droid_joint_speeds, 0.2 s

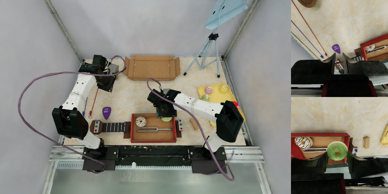R joints 55 91 70 -61 20 52, 195 -82 113, 33 -8 -94, 0 -100 9, 60. L joints -8 90 86 -65 6 15, 330 256 189, 34 -15 -93, -42 -91 0, 24. Camera -162 0 960, 50 4 -87, 1 -100 -4

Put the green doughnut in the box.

[0.00, 0.04, -0.11, 0.14, 0.01, -0.01, 0.36, 0.00, 0.00, 0.00, 0.00, 0.00, 0.00, 0.73]
